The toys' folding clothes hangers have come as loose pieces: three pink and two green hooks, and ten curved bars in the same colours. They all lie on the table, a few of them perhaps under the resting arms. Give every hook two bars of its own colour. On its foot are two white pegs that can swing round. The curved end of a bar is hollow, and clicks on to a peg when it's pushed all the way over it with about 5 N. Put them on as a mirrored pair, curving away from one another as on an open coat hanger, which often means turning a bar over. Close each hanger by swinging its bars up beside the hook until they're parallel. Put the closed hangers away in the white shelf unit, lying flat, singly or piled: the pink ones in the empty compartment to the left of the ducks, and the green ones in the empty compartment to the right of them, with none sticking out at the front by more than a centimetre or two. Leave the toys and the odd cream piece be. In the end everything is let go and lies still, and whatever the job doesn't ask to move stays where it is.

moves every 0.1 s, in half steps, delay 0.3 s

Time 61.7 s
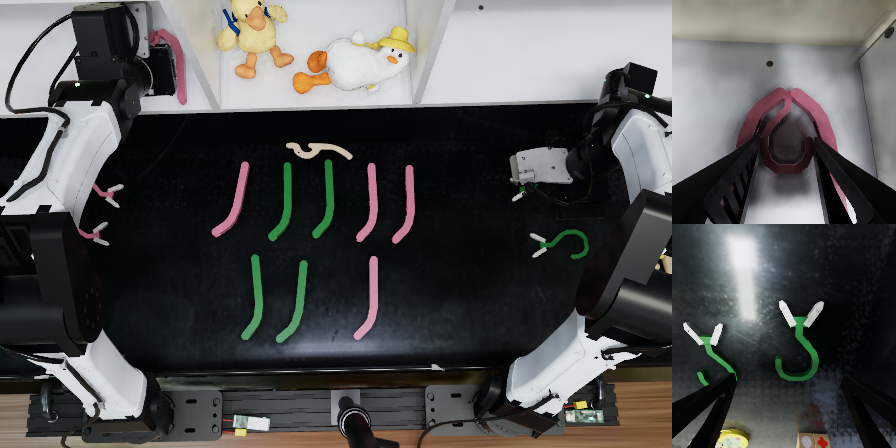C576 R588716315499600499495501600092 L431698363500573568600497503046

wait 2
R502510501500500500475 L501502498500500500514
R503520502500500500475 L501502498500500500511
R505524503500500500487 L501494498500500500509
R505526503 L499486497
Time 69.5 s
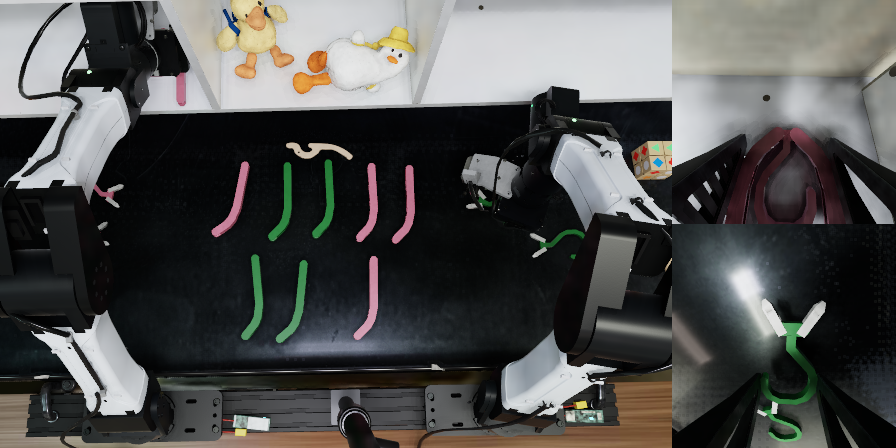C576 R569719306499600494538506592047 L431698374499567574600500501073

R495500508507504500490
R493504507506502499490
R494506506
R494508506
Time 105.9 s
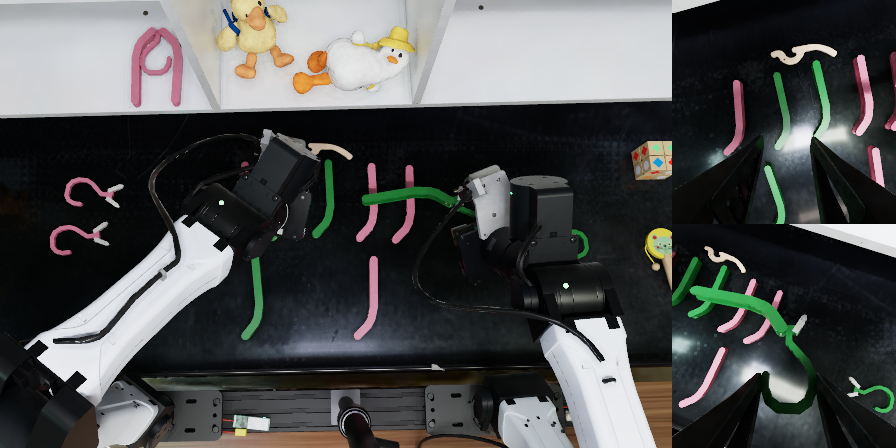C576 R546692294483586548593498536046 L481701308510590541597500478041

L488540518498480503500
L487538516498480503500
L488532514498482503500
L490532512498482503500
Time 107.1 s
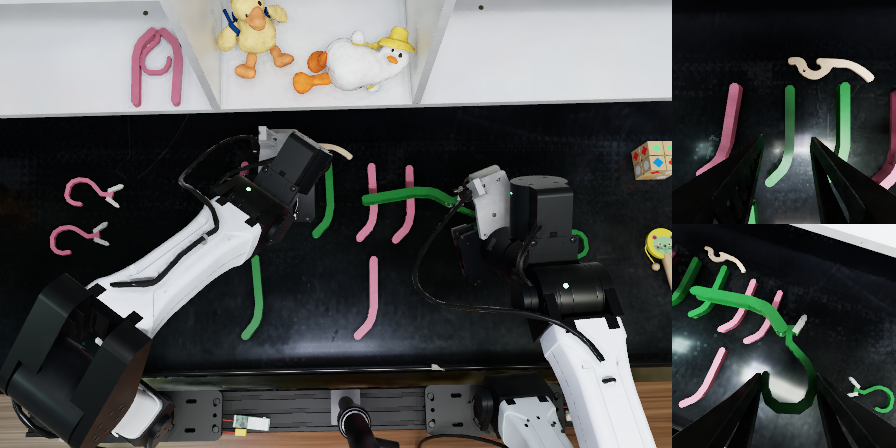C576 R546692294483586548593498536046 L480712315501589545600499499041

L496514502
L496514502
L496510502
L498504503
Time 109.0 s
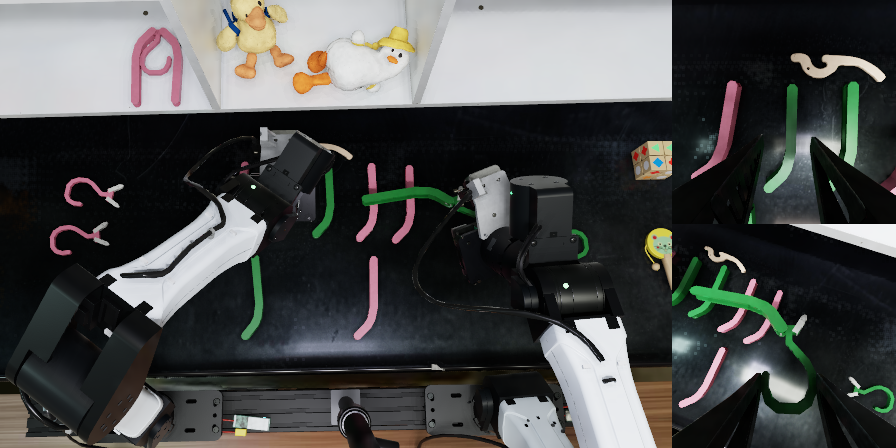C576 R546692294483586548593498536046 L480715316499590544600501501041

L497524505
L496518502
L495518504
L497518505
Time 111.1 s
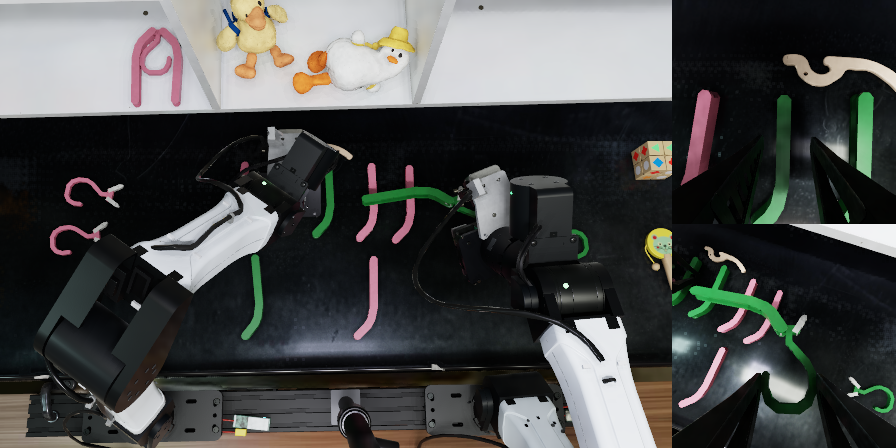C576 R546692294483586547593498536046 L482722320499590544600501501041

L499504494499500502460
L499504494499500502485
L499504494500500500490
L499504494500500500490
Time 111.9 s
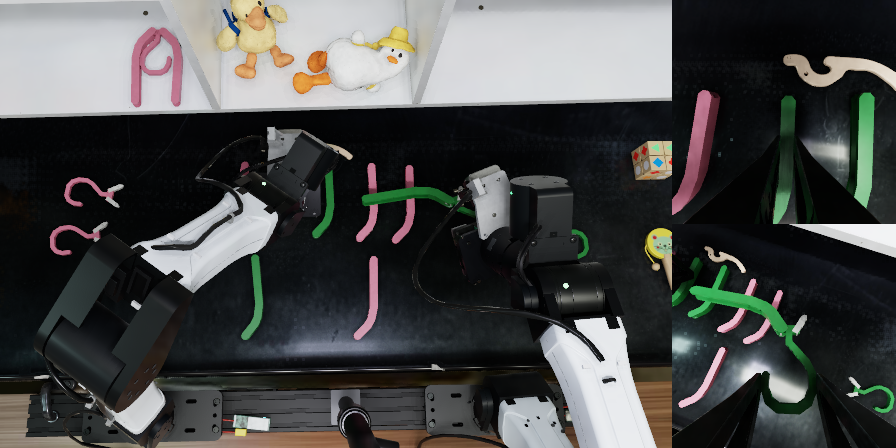C576 R546692294483586547593498536046 L482722320499590545600501501011

L498456496
L499448497492490490490
L508442505488482475490
L517438514485474464490
L518434517485468457490
L523430520486466455490
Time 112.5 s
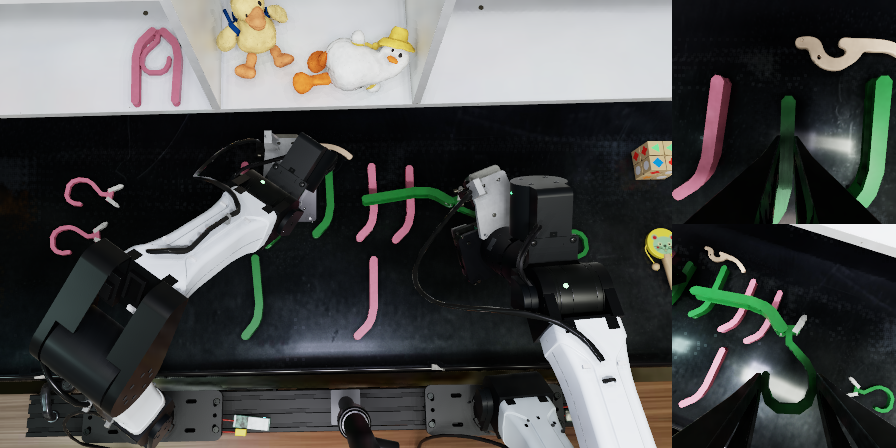C576 R546692294483586547593498536046 L479722316495593538600504502011

L524430518486464455490
L526428519488464456490
L524428518487464458490
R476478496498506511490 L522430517488466461490
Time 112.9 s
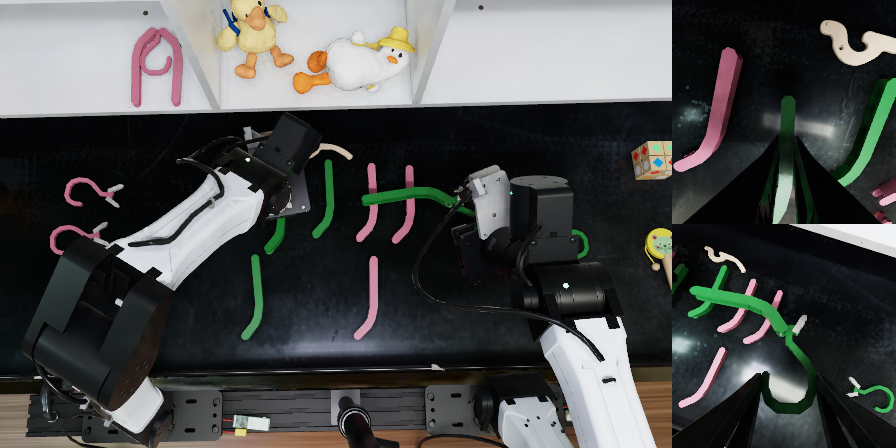C576 R546692294483586547593498536046 L478719313502597523598493518011

R455458492494512520490 L523432520491468463490
R444446494493516524490 L521438519493472467490
R438440495492520531490 L521440516492474468490
R435442493490524534490 L518438517492472468490
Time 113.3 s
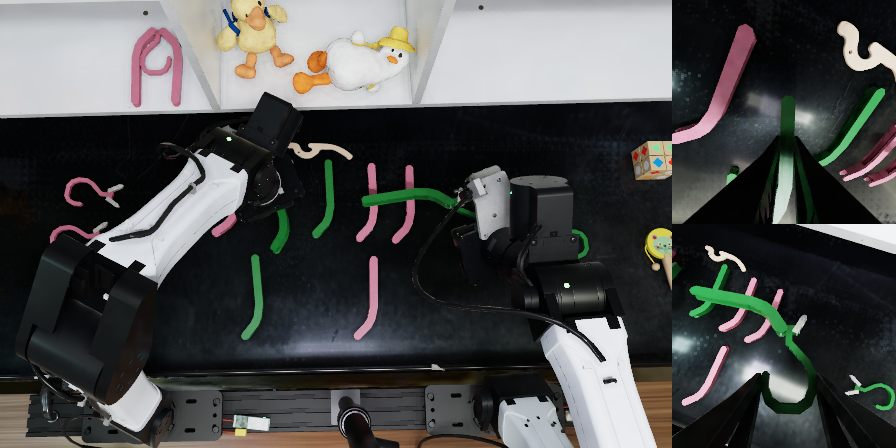C576 R546692293483587547593499536046 L477716312511599513592485535011

R436446492490524534490 L517440518493474471490
R432444491487524537490 L517440518493474471490
R429444487485524538490 L515440517493472471490
R431446488486522536490 L515442517492474473490
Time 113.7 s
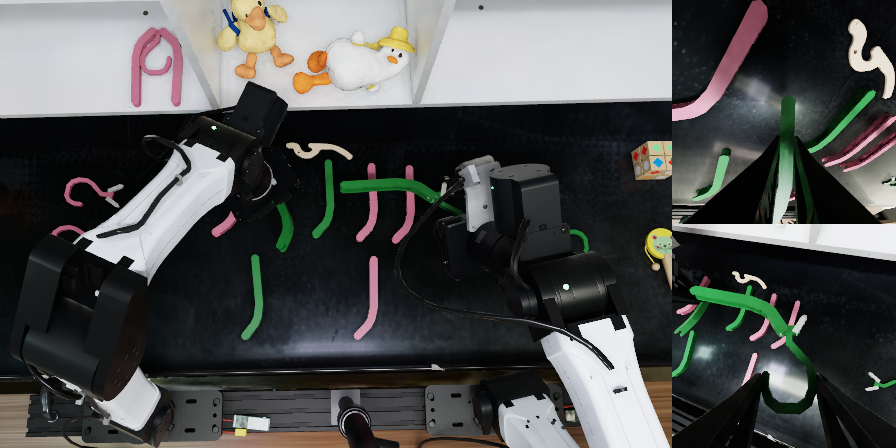C576 R537681292476586545595512528046 L478713311522598504583479551011

R428446486485522538490 L513442516492474473490
R426448485485522538490 L515442517492474473490
R429452484484522535490 L513444516492474473490
R427454483483522537490 L515442514490472472490
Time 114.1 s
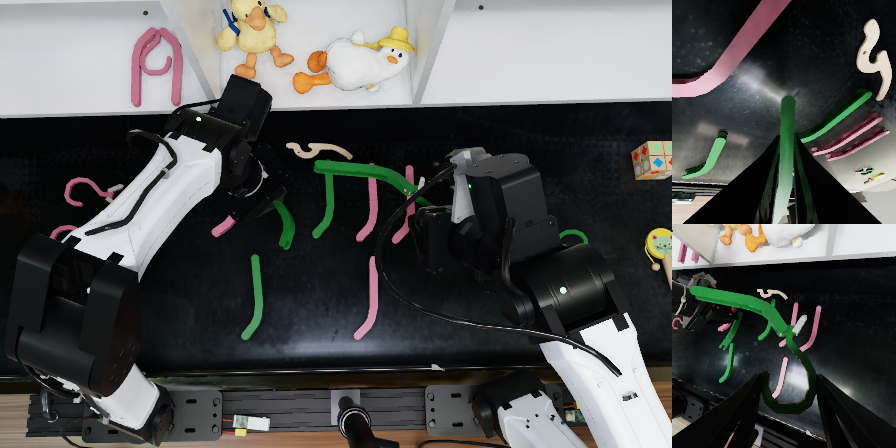C576 R527672291467583544594528518046 L478711309530595498574478563011

R426452482479524539490 L513442513488470471490
R436462484482522534490 L513444516490474475490
R432460487482524538490 L512442515489472473490
R426460485481526543490 L511440512484470470490
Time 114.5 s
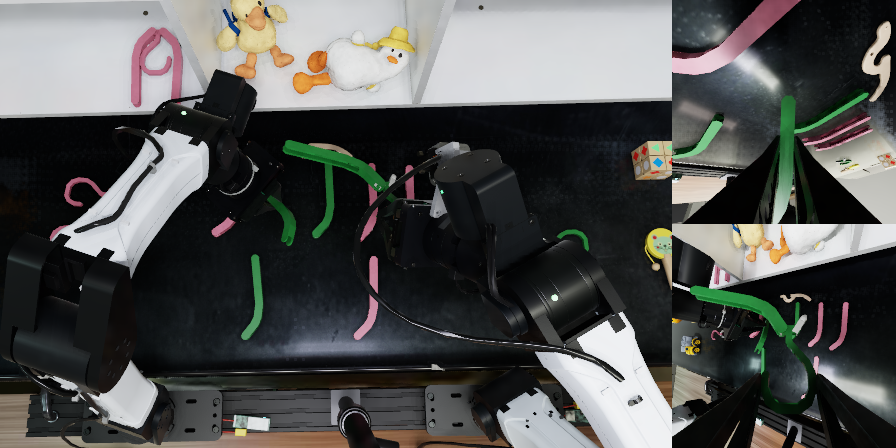C576 R516663290457579543590544508046 L477709308538592493563479575011

R418458487479528546490 L509438511480466468490
R417460484476530547490 L511436512480464465490
R417464484476532547490 L512438510480464465490
R419468485475534546490 L513438506477464466490
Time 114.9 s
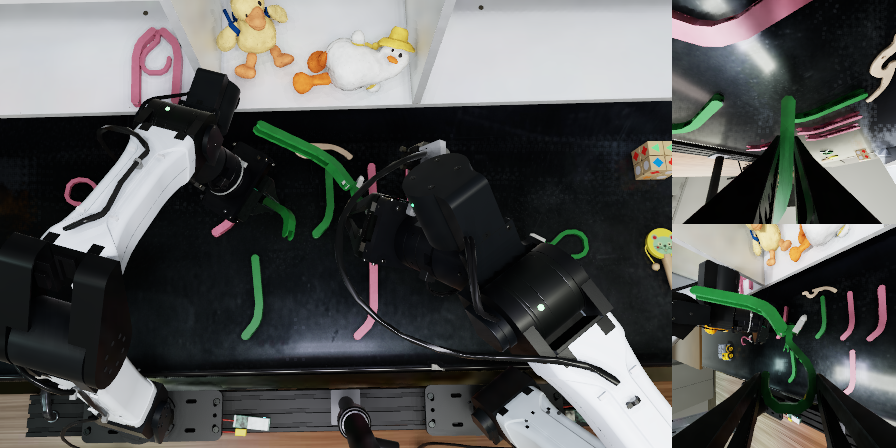C576 R507658288449575543582557498046 L477707306546588489552483584011

R431474488475534546490 L510440499474464466490
R441484492474534543490 L508442496472464467490
R452494493474534543490 L507444493470464466490
R461512491472534539490 L507444493471466464490
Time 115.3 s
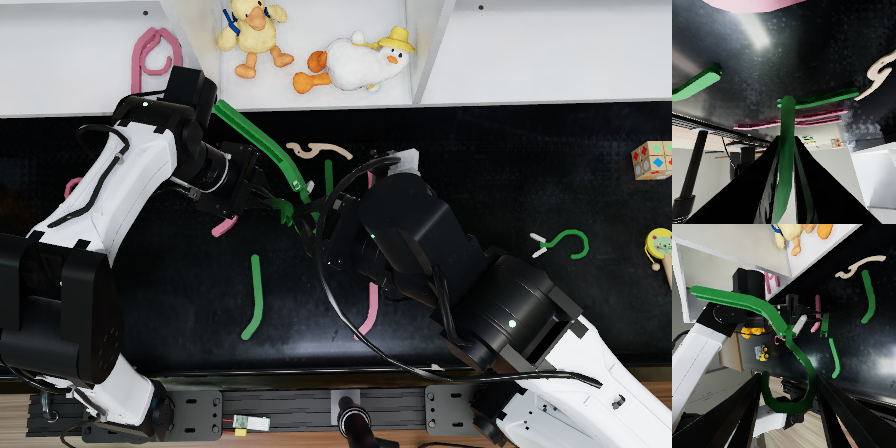C576 R491650285435562543562577482046 L477703306560579487532491594011

R471526490469532537490 L507442490471466464490
R478522493470532538490 L505440492471466464490
R486518493473530537490 L505438492471466464490
R489514491477528535490 L506438494471468464490
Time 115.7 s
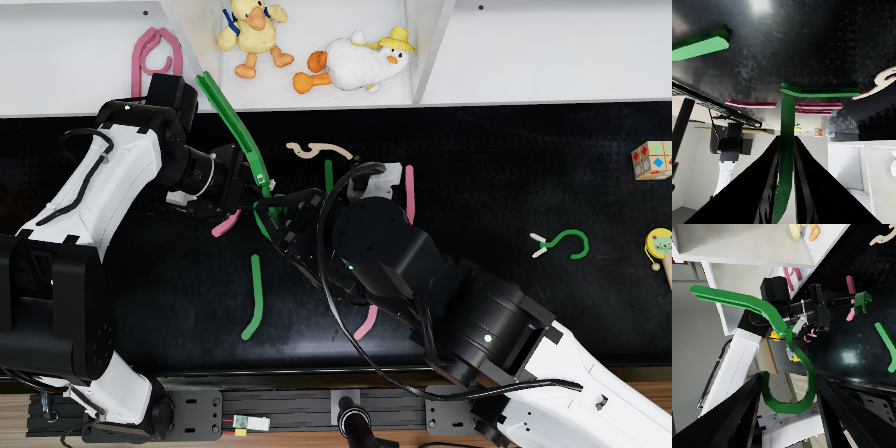C576 R482645285428550548540586470046 L476701305570570485517503598011

R492512490482522524490 L506438494469468463490
R494512491487514513490 L505436496469470463490
R494512494491510506490 L503434495476474467490
R492512495495506504490 L502434494484480473490
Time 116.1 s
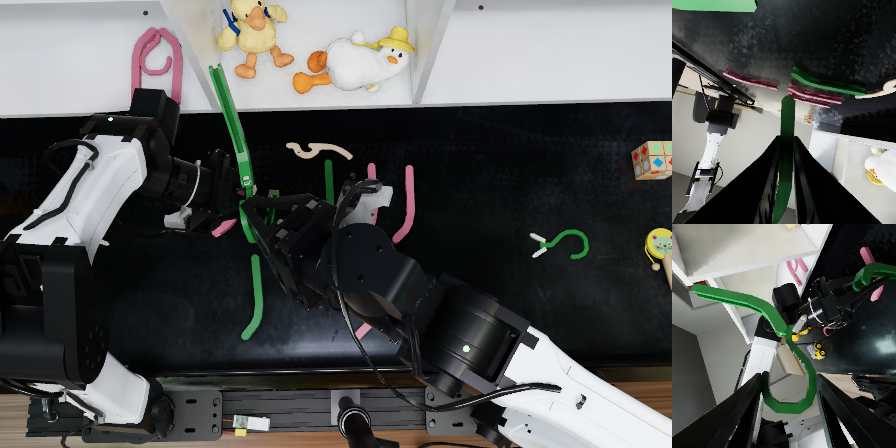C576 R477645284425540553515588456046 L476698301582556487501522598011

R490512493 L502436494491484477490
R492512495 L501444498495488482490
R493514496 L501448498499490487490
R495512497 L501450498500492488490
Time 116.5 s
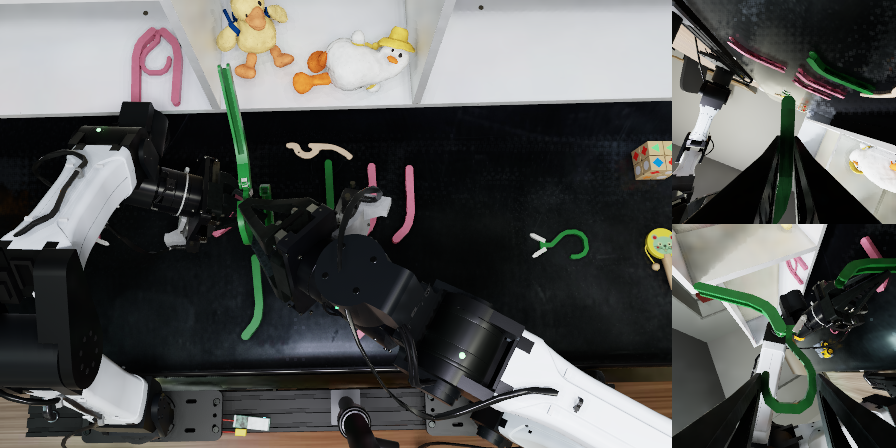C576 R476644284426538555509587452046 L476695299588546489493535593011

R494510494 L501448498502494489490
R494510494 L499448497504494491490
R496512495 L499454502505494492490
R498512499 L499458504505496492490
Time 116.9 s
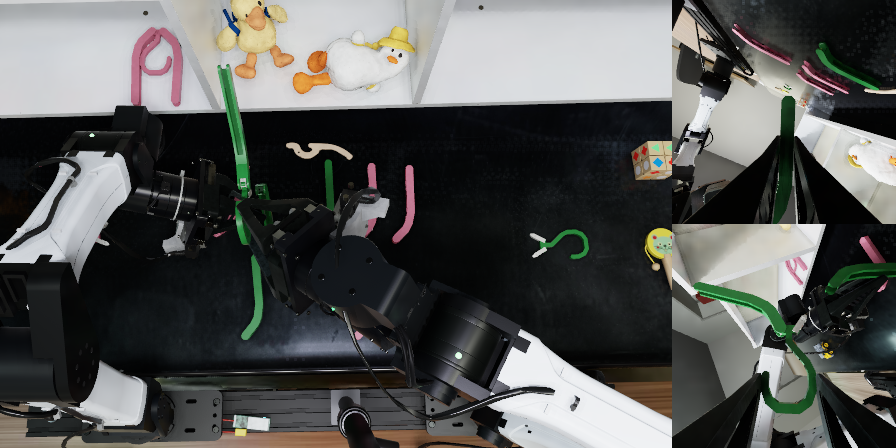C576 R476645284426538556509587451046 L476691298590542491491539592011

R500514500 L501464506504496491490
R501512498 L500468507505496492490
R501508498 L501468510505496492490
L501468510505496492490
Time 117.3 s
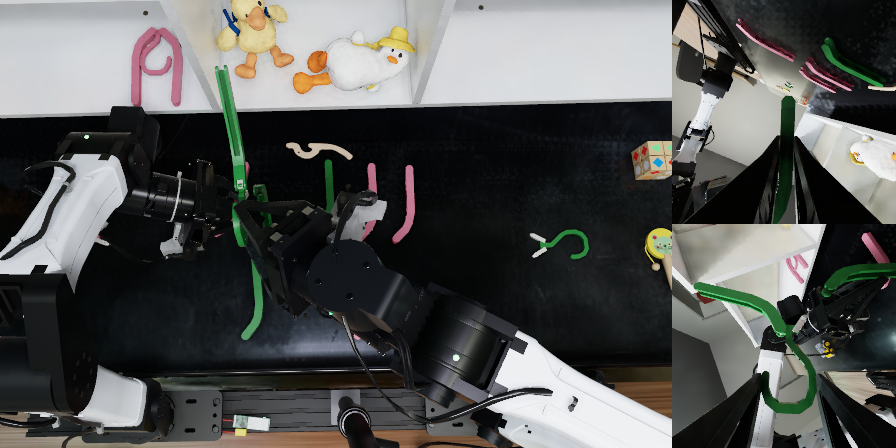C576 R475645284426538556508587451046 L476689297590542491491539592011

L502470508507496493490
L502474508506498494490
L500482507
L500492507
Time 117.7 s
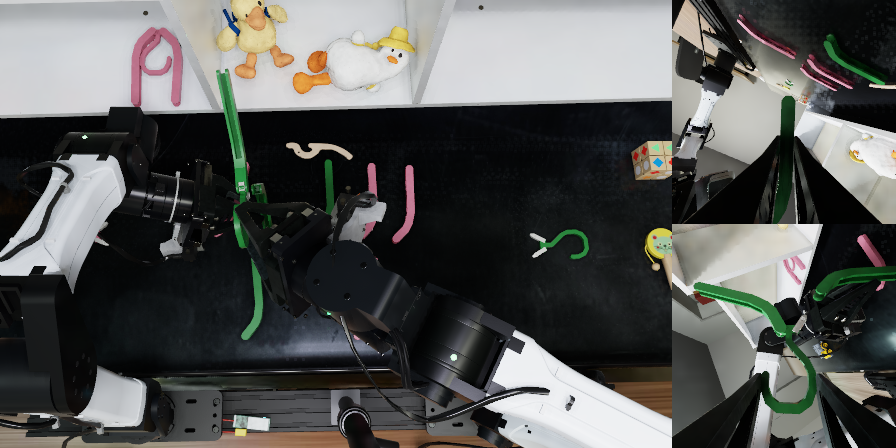C576 R475646284426539556509587451046 L476688297591540492491539592011

L499496504
hold
hold
hold
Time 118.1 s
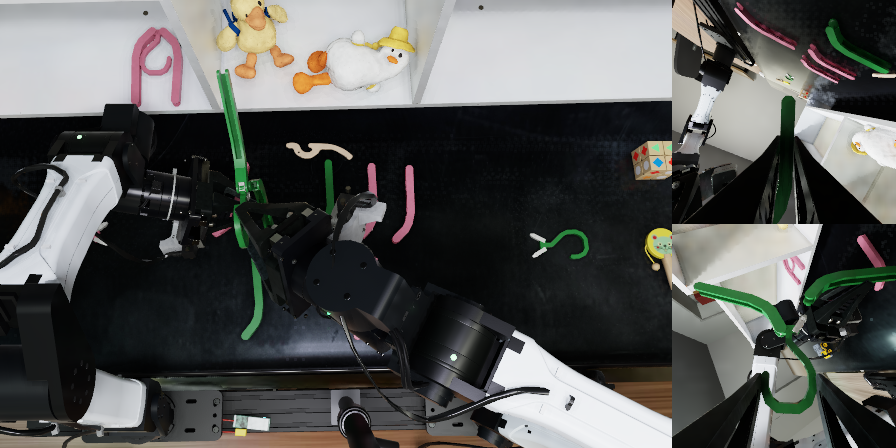C576 R475646283426539556509587451046 L476685297592538494491538592011

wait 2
L498502496
L497500491503500499490
L494498487506500499490
L493498481508500498490
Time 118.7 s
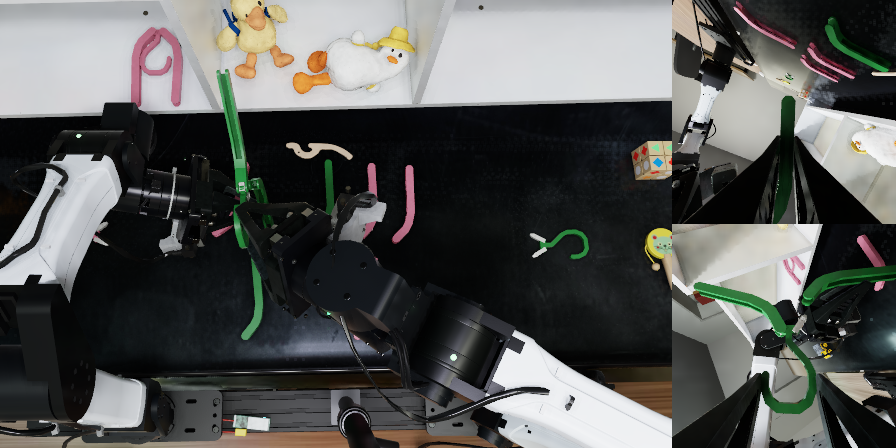C576 R475646283426539556509587451046 L476685298592538494491538592011

L496502481
L499508483
L501510484
L502510487
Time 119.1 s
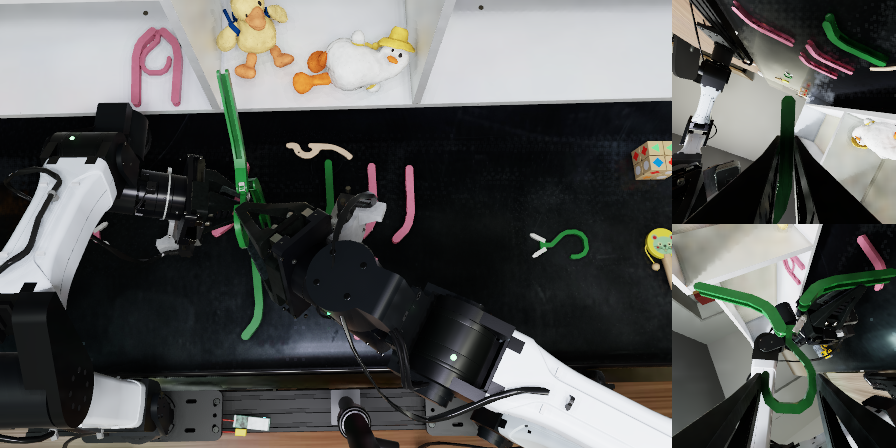C576 R475646283426539556509587451046 L475683297592538496490534593011

L502510487
L502510487
L500508488
L502504494
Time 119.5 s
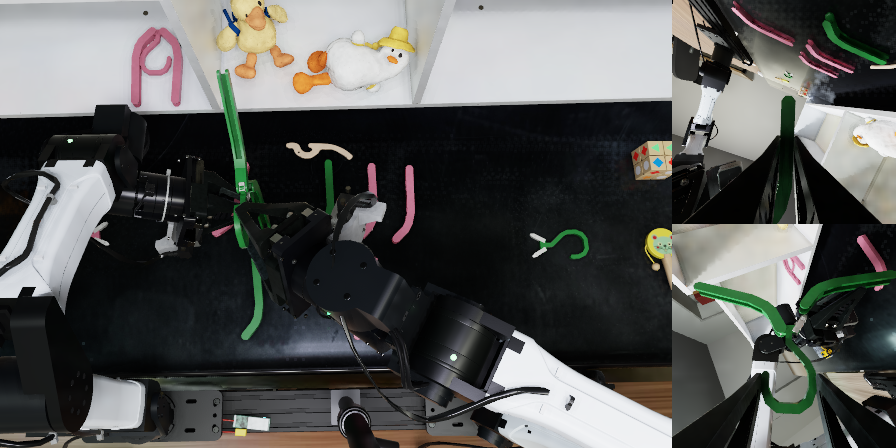C576 R475646283426539556509587451046 L475683297592538496490534594011

hold
hold
hold
hold
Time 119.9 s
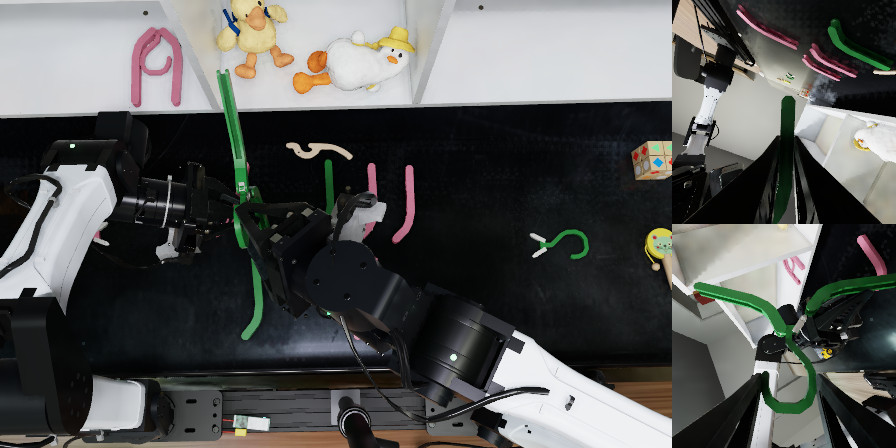C576 R475646283426539556509587451046 L475684295593538495491535593011

L501492498503500499490
L499482497507500500490
L501476496512500500490
L501474496512500500490
R507524507498504492490 L506462494510500492490
R513550513494508484490 L512450493510502485490
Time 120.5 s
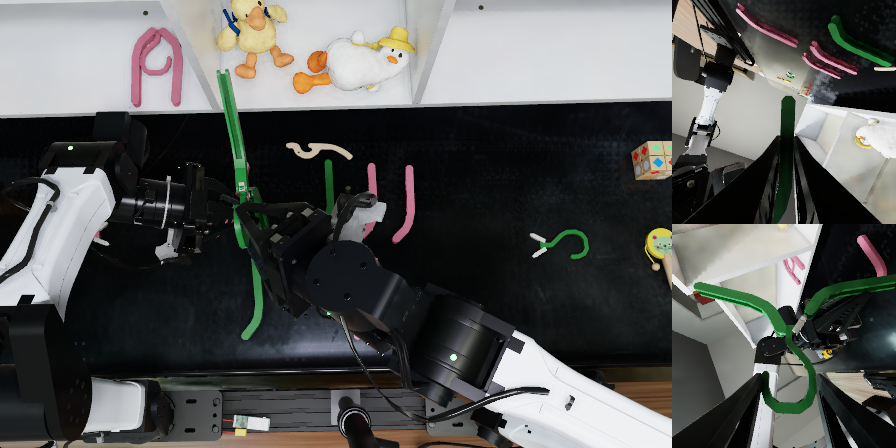C576 R475646283426539556509587451046 L475683295593538496491532594011

R519572522491514477490 L515438491510504478490
R525594528488518471490 L520424492511504472490
R523590527490516472490 L517428499516504475490
R521584526490516475490 L517430504516502475490
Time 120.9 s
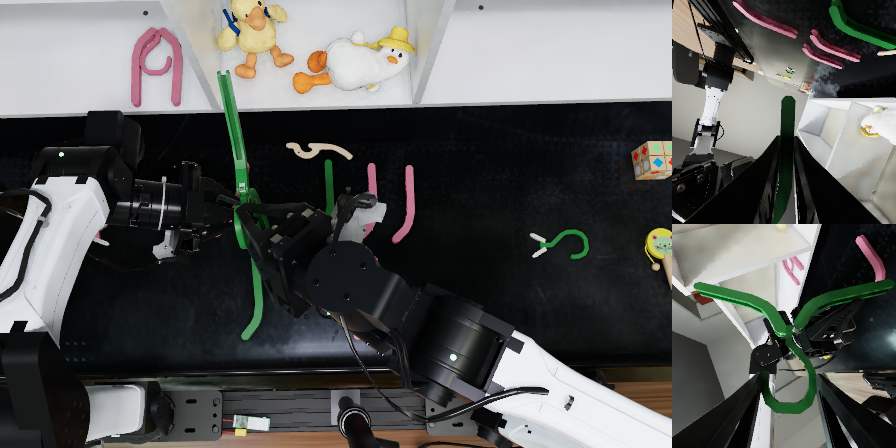C576 R475647283427539555509586451046 L475679294593537498491528596011

R522580524490516475490 L516430505518502476490
R518558519493512481490 L512444508515500481490
R513542516497510486490 L508454505512500486490
R508532513498508489490 L506462506509500489490
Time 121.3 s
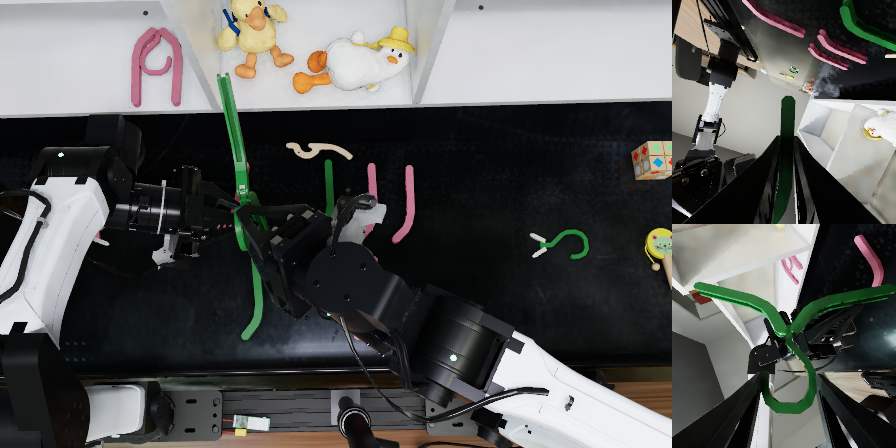C576 R475647283426540555509586450046 L475678292593536497492531595011

R508538513496508488490 L507462504509500489490
R507530512498506489490 L507468504507500493490
R505522511498506492490 L505474503506500494490
R503516509499504494490 L504478505505500496490
R503512509499504494490 L502482504504500498490
R502506508499504497490 L502486504503500499490
R501500506501502498490 L501490506502500501490
R499496504500502500490 L499494504501500503490
R498492503502500501490 L499494504
R498492503 L499494504
R498492503 L499494504
R498494503 L499494504
R498492503 L499494504
R498494503 L499494504
R498494503 L499494504
R498494503 L499496504
R499494502 L501496503
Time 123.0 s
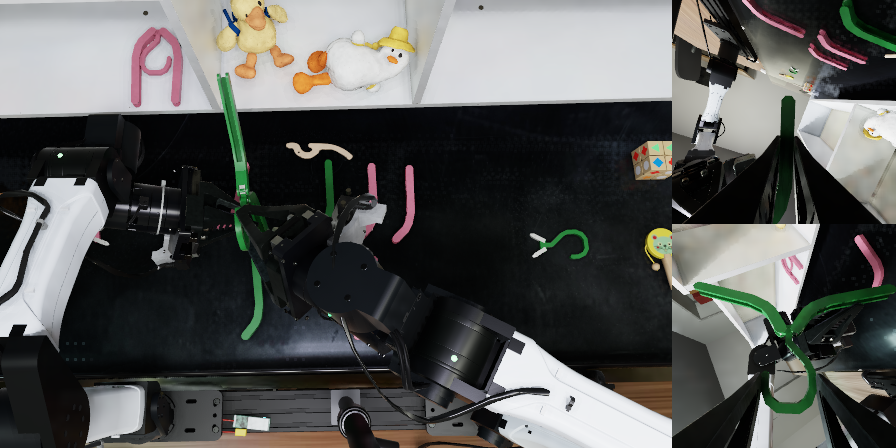C576 R475647283426539555509586451046 L475678292593537497491531595011

R499496502
R499496502
R499496502
R499496502
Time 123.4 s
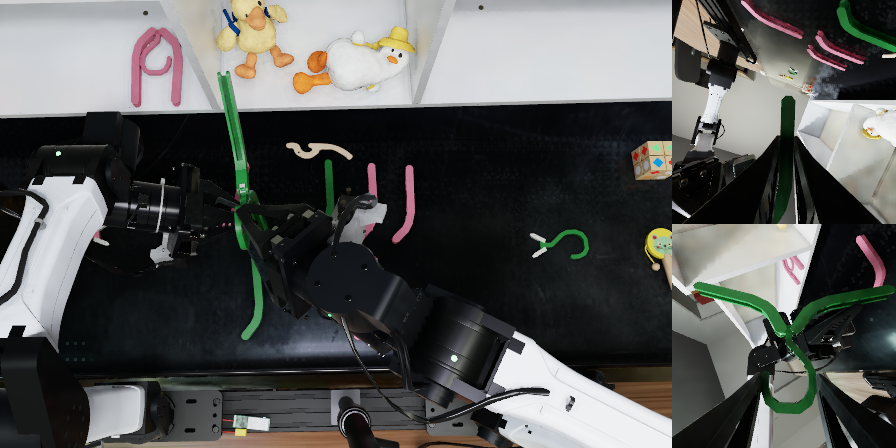C576 R475647283426539555509587451046 L475678293593538497491530595011

R499496502
R499496502
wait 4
L491498499500500500540
L481494500499500502540
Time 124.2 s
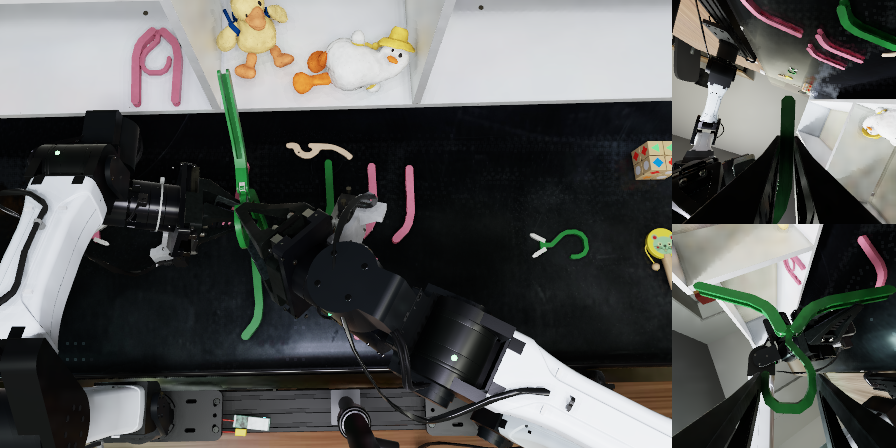C576 R475646283426539556509587451046 L475677293593537497491530595011

L466490504503500502540
L453492510506502502537
R502498501534484474490 L463506512552520501529
R502498501570466448490 L479518510600540501511
R519520508575458451490 L489520505633552501500
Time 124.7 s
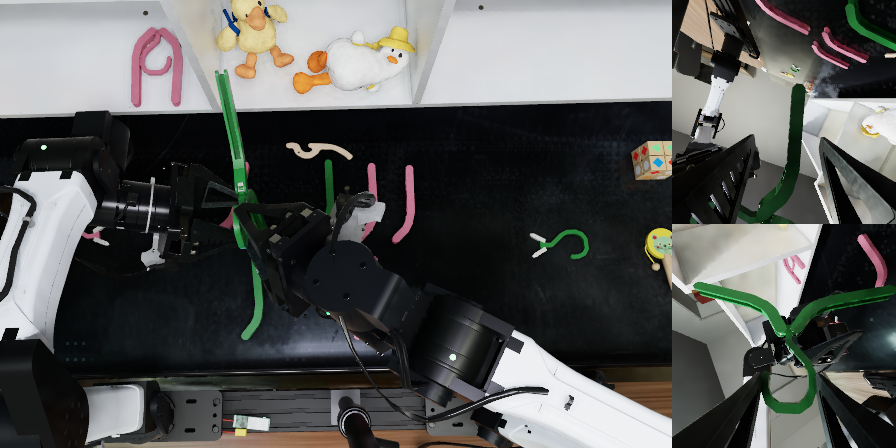C576 R475646283426539555509587451046 L472673292593536496490535593066

R534544513564454465490 L491518503646558500500
R552572512548454474490 L492520502650560501500
R552590501539450478490 L492520502655562501500
R545588494535446483490 L491520503655562501500
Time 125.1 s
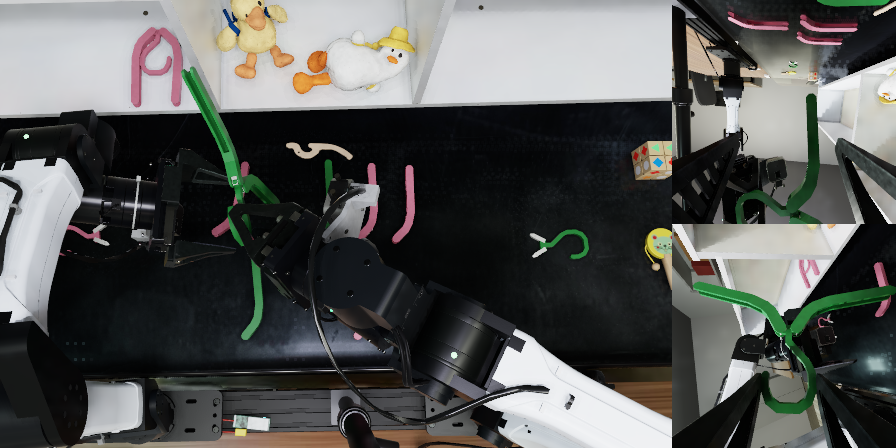C576 R476646285424536555528593478046 L470672293593536497506493600085

R542586487534444484490 L491520503658562501500
R540584483533442486490 L491518503658562501500
R539582480532442488490 L491518503658562501500
R539582480531440489490 L493518503658562501500
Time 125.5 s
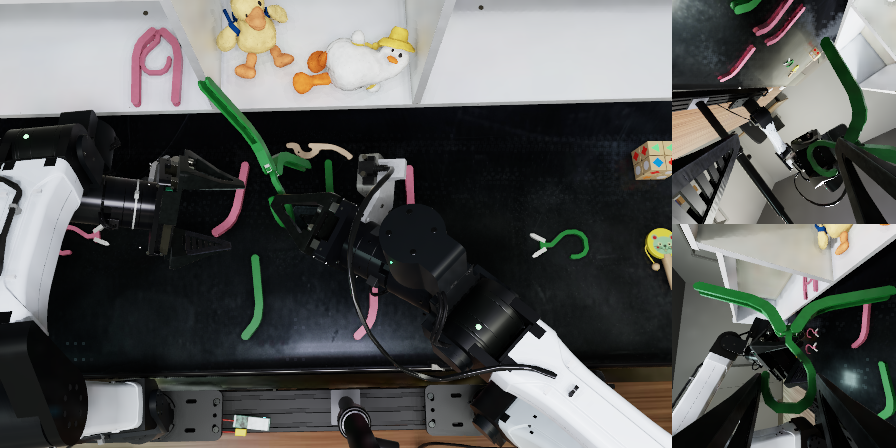C576 R486657291419532548538592503046 L470672293593536497529428563085

R539590480529440488490 L493518503658562501500
R540588479531440489490 L501534510621552501500
R540582479535440494490 L508548517588542501500
R543578478537440495490 L518560519557536501500
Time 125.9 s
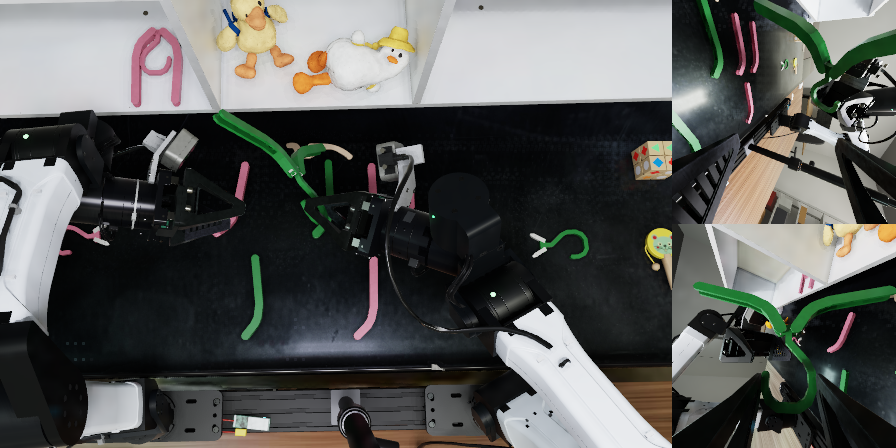C576 R495667294412531535541588525046 L470672293593536498535407488085

R542572480537440498490 L526564515541532503500
R535544490548442503490 L533560512536530504500
R529520503562442507490 L532558509531528504500
R523512505566444510490 L533558508526526505500
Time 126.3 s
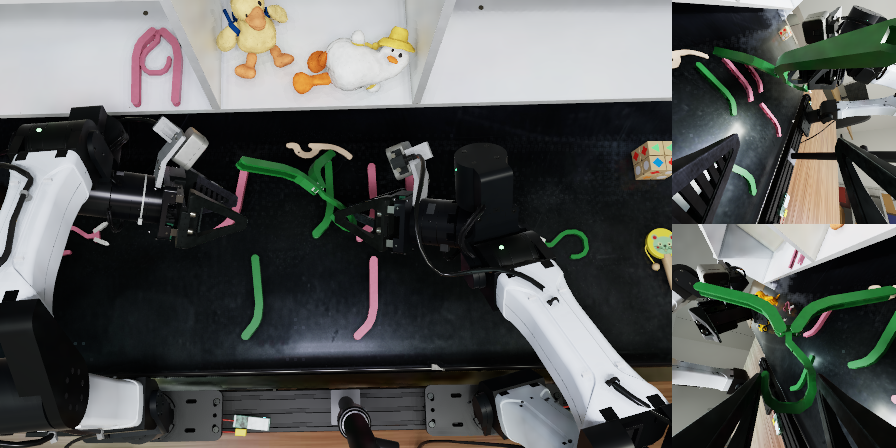C576 R503684295408537515540583540046 L471676296593536495527423443085

R519512508568444509490 L533560508524526504500
R515512510570446510490 L533556505524526504500
R514512512568448509490 L531552504526526505500
R513514509564452508490 L528546504528526504500
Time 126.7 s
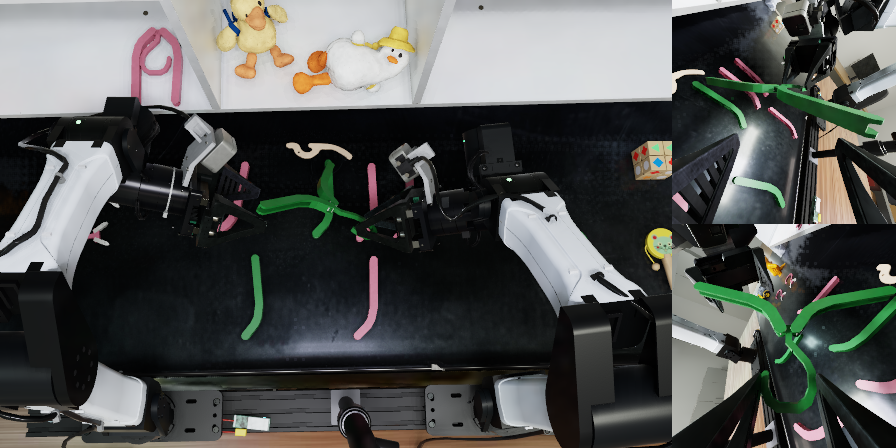C576 R509691294408538494529578556046 L477683298592537489518434427085

R513518506557456504490 L527542503528524504500
R514520504544468502490 L523540501527524503500
R513520502531478501490 L523538498524522504500
R514520500515488503490 L520534499518518505500
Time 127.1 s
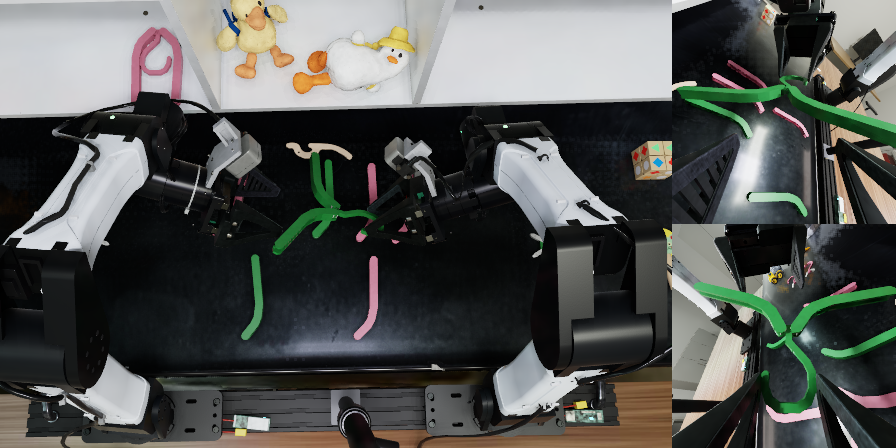C576 R512693296410539480509562578046 L482688299591539483510443418085

R513518499506494502490 L518532498511512505500
R509514497 L535534497507508504500
R505508496 L555538493502504504500
R502504494 L564540480491502506500
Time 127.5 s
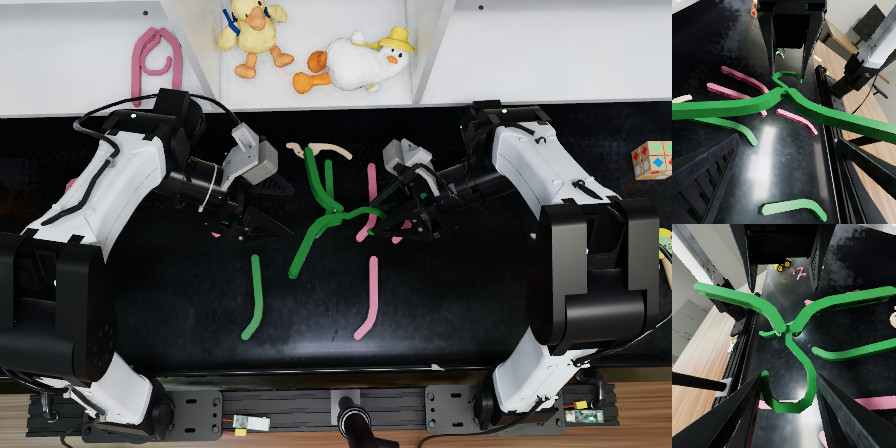C576 R513695297413542476500549587046 L486690299589541480503451413085

R502504494 L560540467481498507500
R499500494495502504490 L550532468481498507500
R496498495494502506490 L544528469481498507500
R495496497493502507490 L536526474485498509500
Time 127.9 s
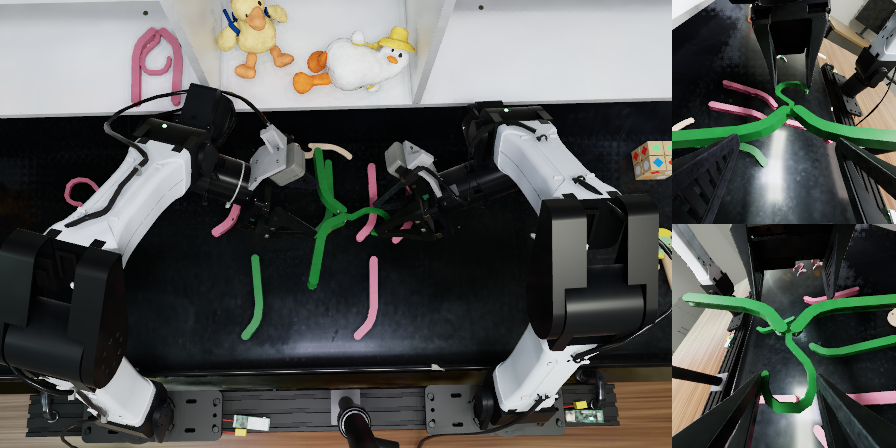C576 R515697297414544476498546589046 L495694301589542481499461408085

R493496496496502507490 L532526473487498508500
R494494498498502506490 L526526474490500508500
R496494499 L522526474491500506500
R496496499 L519526474491500506500
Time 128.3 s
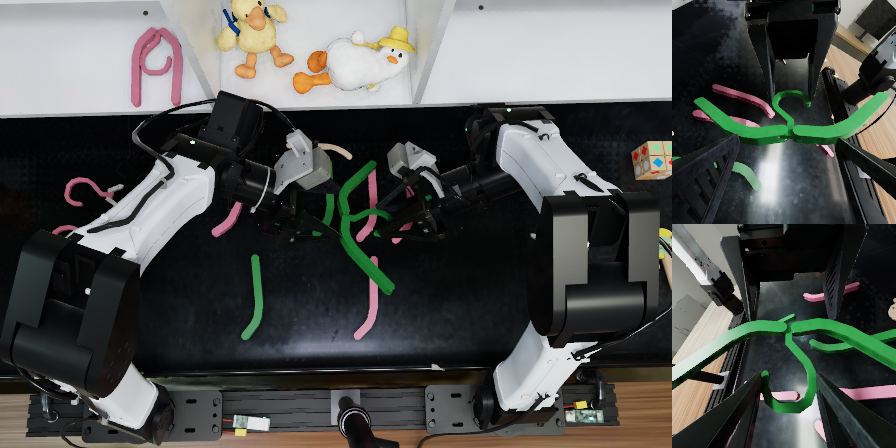C576 R516697297414544475499548588046 L503695300589542480500458409086

R497498498 L516526475491502506500
L514526476493502507500
L514528476496502507500
R501502496 L514530478496502507500
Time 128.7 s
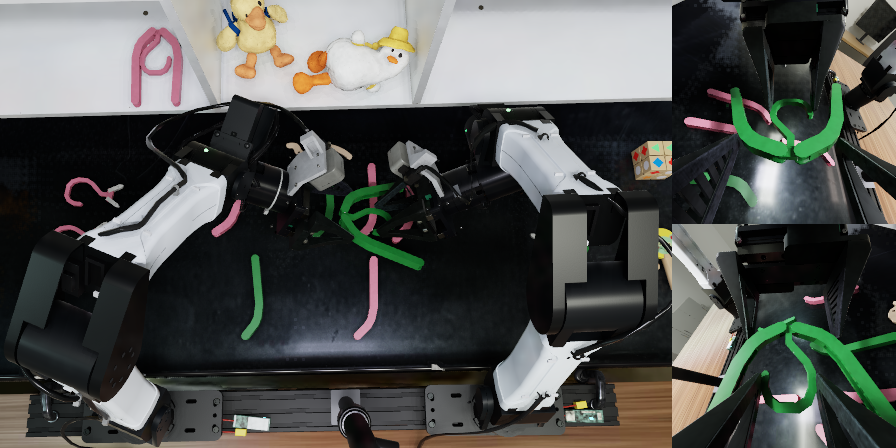C576 R515697297413542476499548588046 L507696299589541480500456410086

R501504496 L513530480496500507500
R501504496 L508530481496500507500
R502504497 L502530482496500507500
R502504497 L498528484496500507500
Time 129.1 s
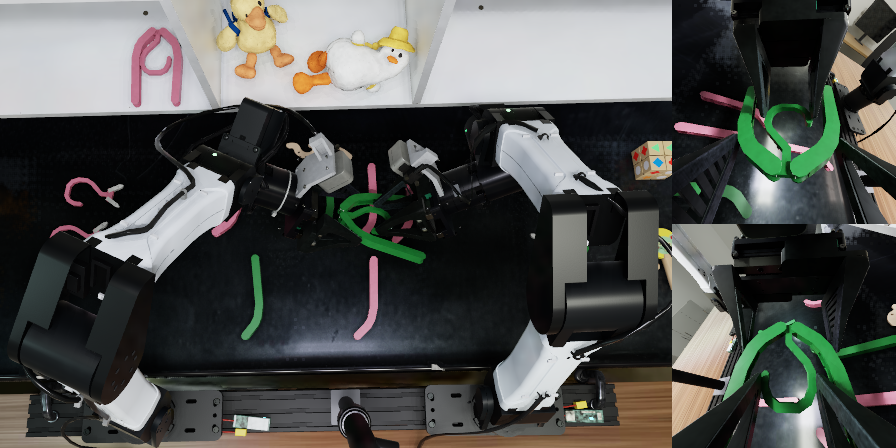C576 R515696298412541476499548588046 L509696299589541480500456410086

R502504497 L498528484497502505500
R502504497 L498528484498502506500
R502504497 L498528484498502506500
L497524486498502506500
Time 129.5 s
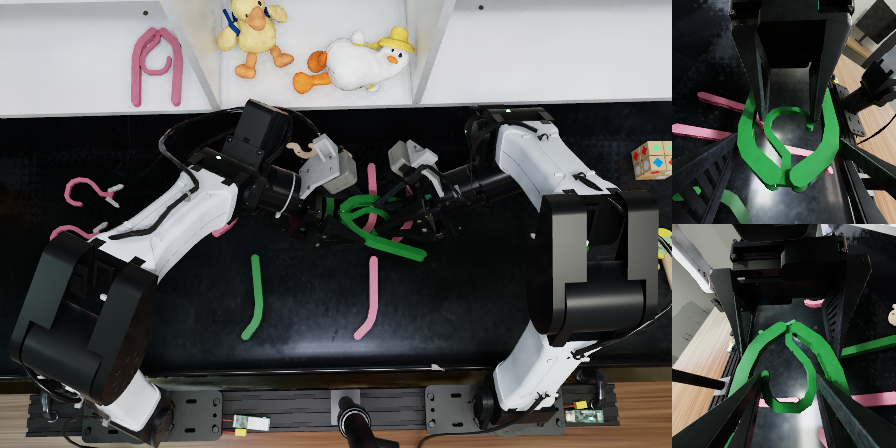C576 R515696297412540476499548587046 L510696298589541480501455411086

L498518492
L498512496
L498510496
L499510497
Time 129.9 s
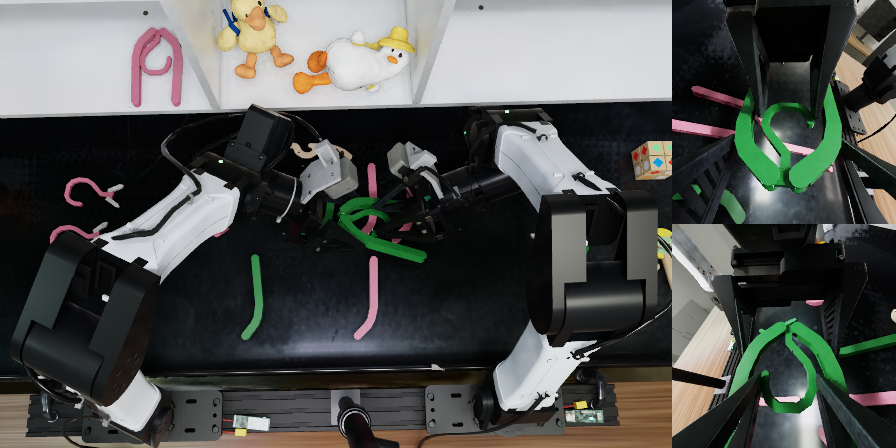C576 R515697297412541476499549587046 L510698297588543479501454411086

L499506497
hold
hold
hold
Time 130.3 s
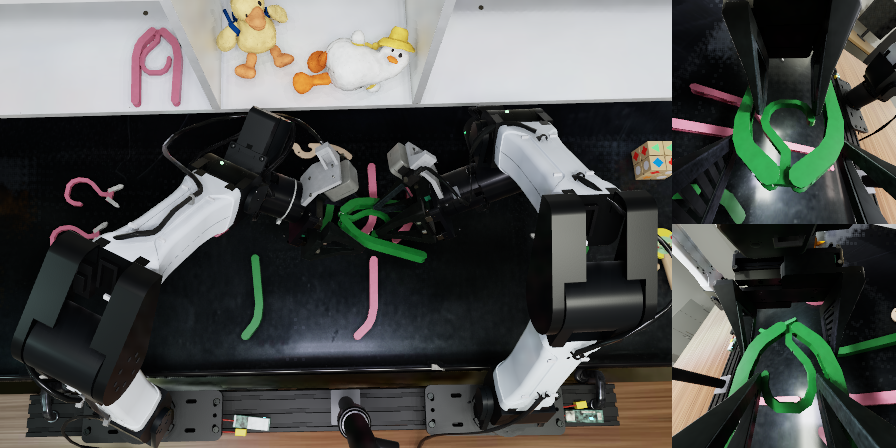C576 R515697297412541475499549587046 L510699296587544479501455411086

L476494503498498499507
L452488507498498499507
L435478515
L428466527513500492500
R518496517502516494490 L429464535524506497500
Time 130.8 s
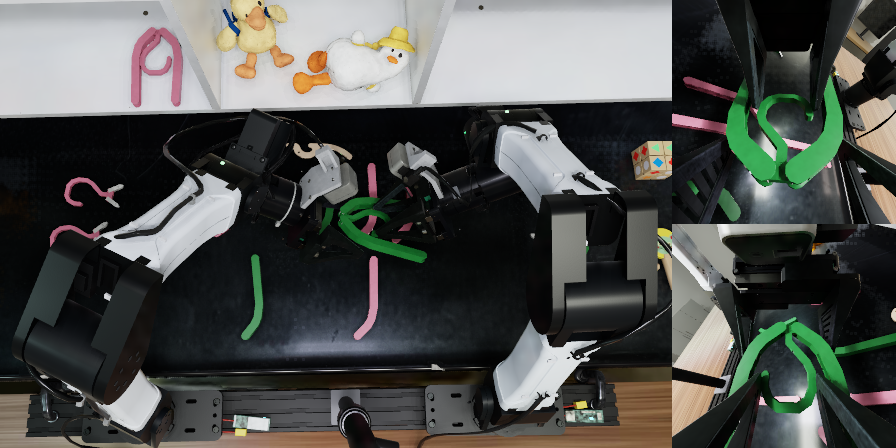C576 R515697297412541475499549587046 L509700294586545476502451413090

R537492531503530488490 L430466545532510502500
R552486534498542484490 L428478548537512510500
R561486531492548483490 L422494547538514518500
R561492528488550482490 L418502544536514521500
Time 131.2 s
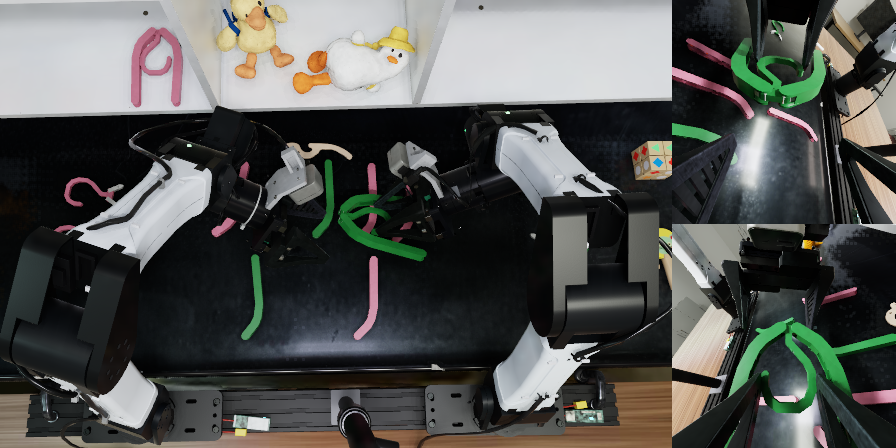C576 R516697298412543479501545589046 L496699293584547473504444417092

R560496525485552483490 L415506545534514525500
R561496528484552485490 L412508543532514528500
R562496526482552483490 L410508542529514529500
R561498531484554485490 L407510539528514530500
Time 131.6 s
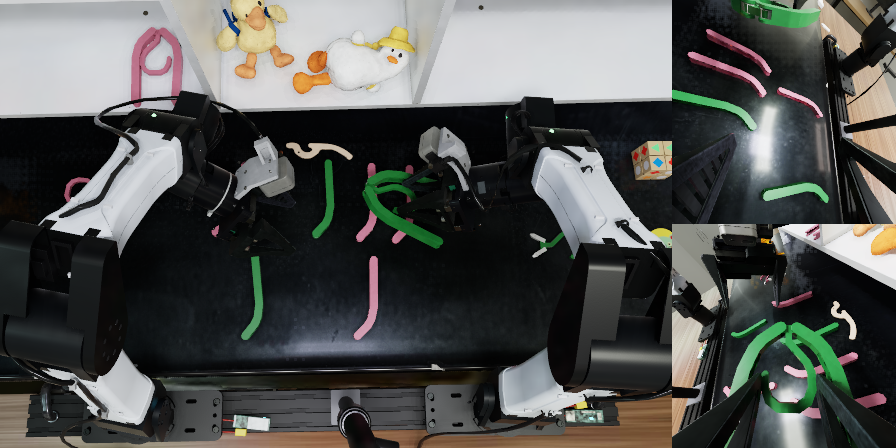C576 R525694305414551503525537590046 L484698296578556472504452413092

R563500532487554484490 L405510538526514529500
R563502532485554486490 L405512536523512530500
R562504533487556487490 L405510536522512531500
R562504536488556485490 L403510534521512533500
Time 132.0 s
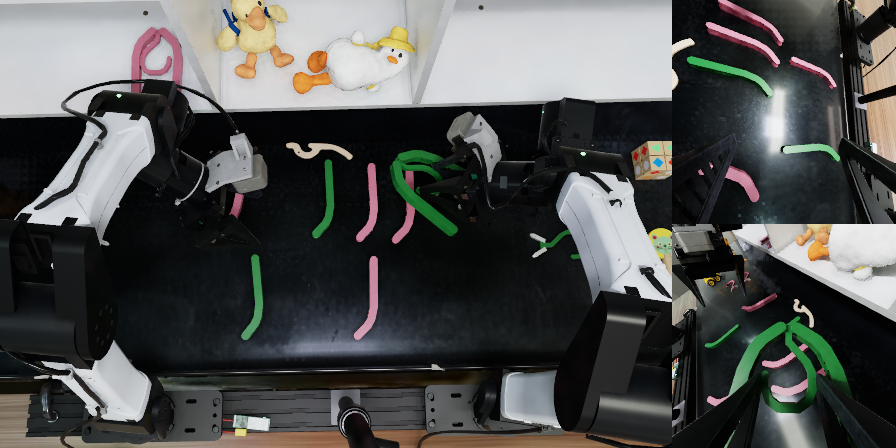C576 R534692312423558525550532580046 L471700299568568473504460409092

R561504538488556485490 L401510533520512532500
R562506543490558486490 L400510532519512534500
R563508546490558486490 L400510532519510534500
R559512546490558486490 L400508532519510534500
